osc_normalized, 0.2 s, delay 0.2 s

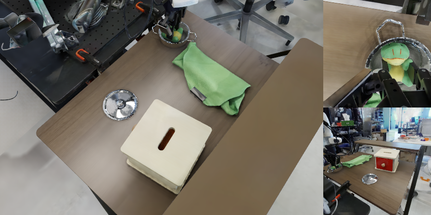R 425 126 28, -1 -1 -100, -21 98 0, 33. Camera 785 -318 629, -30 33 -89, 73 68 0

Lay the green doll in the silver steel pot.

[-0.002, 0.000, 0.002, 0.000, 0.000, 0.000, 1.00]
